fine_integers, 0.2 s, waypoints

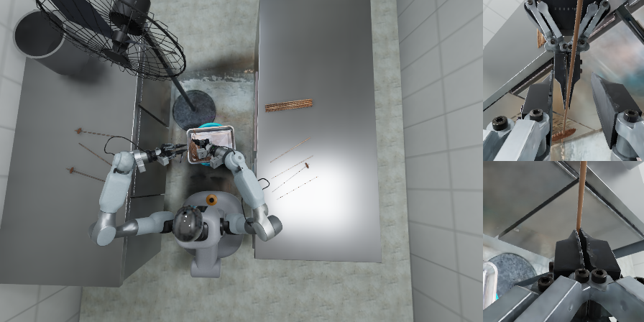R 480 25 938, 42 82 -40, 69 0 72, 2. L 428 51 987, 32 -89 -31, -70 0 -72, 27. Camera 238 -254 2109, 11 1 -99, 3 -100 0
47966,2535,93827,-13657,-21474,-16623,166,42805,5123,98697,12061,-20577,16988,2670

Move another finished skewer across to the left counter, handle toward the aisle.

48028,2574,93871,-13601,-21505,-16656,0,43253,3535,98097,12034,-20602,16972,1609
